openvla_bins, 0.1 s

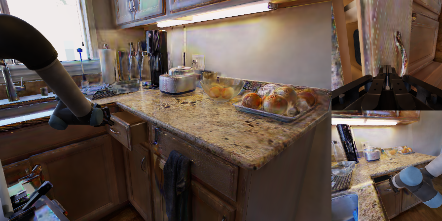R -304 67 1075, 59 51 63, -53 83 -18, 1. Camera 316, -4 -95 -31

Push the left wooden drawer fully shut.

136 126 134 131 129 124 0
